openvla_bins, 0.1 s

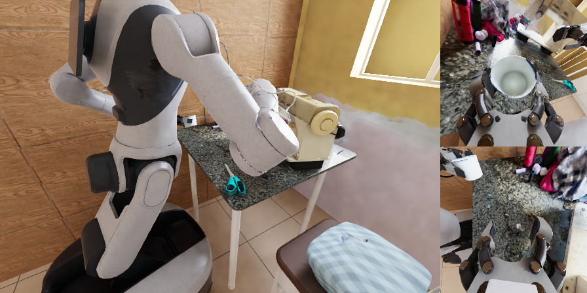R 57 -126 859, -32 21 92, 92 -18 36, 76. L -161 -136 996, 97 8 23, 23 4 -97, 79. Camera 467, 1 -88 -48

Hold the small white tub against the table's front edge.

127 128 128 128 128 128 158 124 133 124 139 134 135 151
